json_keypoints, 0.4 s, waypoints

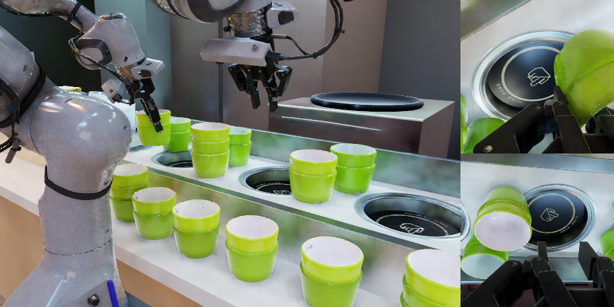R 392 -465 227, 42 8 -90, -8 100 6, 40. L 473 -19 110, 38 -3 -92, 46 88 16, 17. Camera -308 -920 345, 76 60 -27, 62 -79 0
{"right": {"points": [341.4, -475.4, 335.7, 394.2, -495.0, 225.6, 389.6, -435.8, 228.9]}, "left": {"points": [427.7, -14.9, 220.6, 481.7, -2.5, 112.6, 464.8, -34.9, 106.8]}}

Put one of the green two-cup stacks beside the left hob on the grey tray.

{"right": {"points": [385.0, -529.9, 308.9, 435.3, -543.1, 196.6, 425.6, -483.9, 201.5]}, "left": {"points": [413.0, 89.3, 229.6, 462.9, 97.1, 120.2, 453.4, 79.4, 116.6]}}
